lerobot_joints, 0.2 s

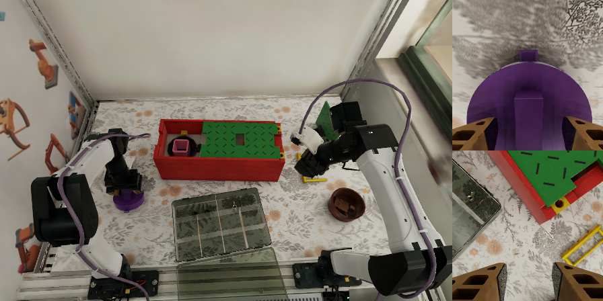R joints 4 75 81 -75 -21 -42, 265 -225 236, 30 38 -88, 77 -64 -1, 35. L joints 2 101 70 -67 -3 -1, 278 322 57, -14 3 -99, 7 -100 -4, 50. Camera -102 16 879, 54 -3 -84, -5 -100 1
{"right_j1.pos": 4.4, "right_j2.pos": 75.0, "right_j3.pos": 80.8, "right_j4.pos": -75.0, "right_j5.pos": -21.0, "right_j6.pos": -41.8, "right_grip.pos": 38, "left_j1.pos": 2.1, "left_j2.pos": 100.6, "left_j3.pos": 70.2, "left_j4.pos": -67.0, "left_j5.pos": -3.4, "left_j6.pos": -1.0, "left_grip.pos": 54}

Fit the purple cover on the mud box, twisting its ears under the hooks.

{"right_j1.pos": 4.4, "right_j2.pos": 75.0, "right_j3.pos": 80.8, "right_j4.pos": -75.0, "right_j5.pos": -21.0, "right_j6.pos": -41.8, "right_grip.pos": 39, "left_j1.pos": 2.1, "left_j2.pos": 100.6, "left_j3.pos": 70.2, "left_j4.pos": -67.0, "left_j5.pos": -3.4, "left_j6.pos": -1.0, "left_grip.pos": 11}
